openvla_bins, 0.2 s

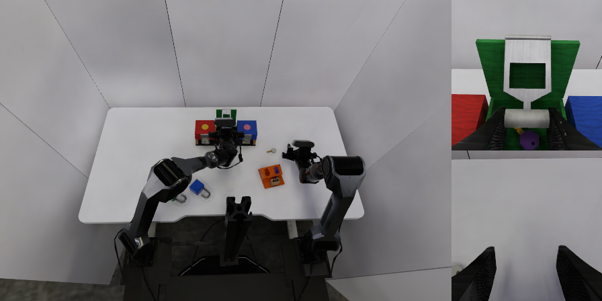R 315 -18 1100, -1 -52 85, 100 2 2, 52. L 2 -107 1047, -1 -56 83, 100 1 2, 34. Camera 1003, 2 -50 -86

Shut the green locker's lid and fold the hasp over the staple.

128 128 128 128 128 128 131 127 153 121 128 128 128 0
